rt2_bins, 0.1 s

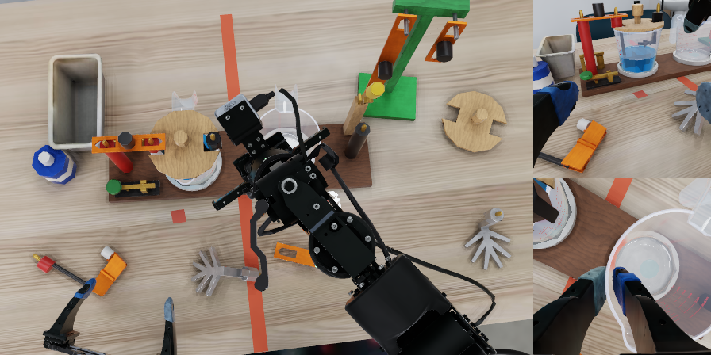R 343 -38 91, 48 11 -87, 42 -90 12, 2. L 184 154 94, 92 -39 6, -38 -92 -6, 93. Camera 132 -15 817, 24 -4 -97, -15 -99 0

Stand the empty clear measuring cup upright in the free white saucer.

0 128 128 128 128 128 128 193 128 128 128 128 128 128 0
